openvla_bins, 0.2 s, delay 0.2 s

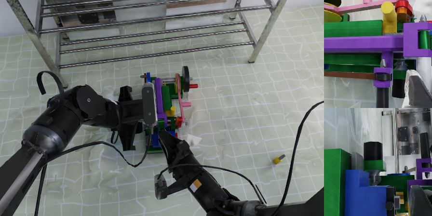R 5 74 606, -55 -66 51, 0 -60 -80, 22. L -41 34 604, 47 18 86, 9 97 -24, 21. Camera 676, 0 -48 -88

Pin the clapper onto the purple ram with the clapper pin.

133 137 124 126 128 127 56 123 126 119 128 128 128 49
